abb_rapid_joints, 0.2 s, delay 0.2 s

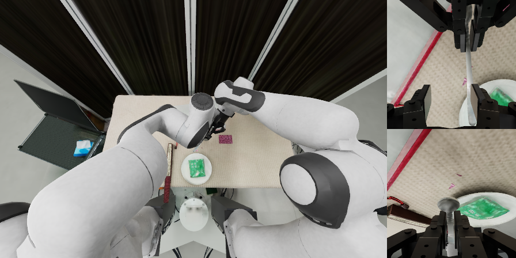R joints -14 27 23 -114 22 108 -9, 460 -72 118, -52 44 -73, -64 -77 -1, 8. L joints -47 2 15 -135 -1 138 -32, 434 -16 172, 2 -1 -100, -69 -72 0, 41. Camera 197 10 866, 36 1 -93, 3 -100 0
T_ROB_R: MoveAbsJ [-14.2,27.0,23.2,-114.0,22.3,107.8,-8.8], vmax, fine, tool0;
T_ROB_R: g_MoveTo 7.7;
T_ROB_L: MoveAbsJ [-47.0,1.8,15.4,-135.2,-0.9,138.4,-32.0], vmax, fine, tool0;
T_ROB_L: g_MoveTo 41.1;

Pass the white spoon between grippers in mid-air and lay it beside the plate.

T_ROB_R: MoveAbsJ [-14.2,26.5,23.1,-116.7,13.3,104.0,-17.7], vmax, fine, tool0;
T_ROB_R: g_MoveTo 0.0;
T_ROB_L: MoveAbsJ [-43.3,-6.2,19.3,-140.4,3.0,134.2,-26.3], vmax, fine, tool0;
T_ROB_L: g_MoveTo 51.3;
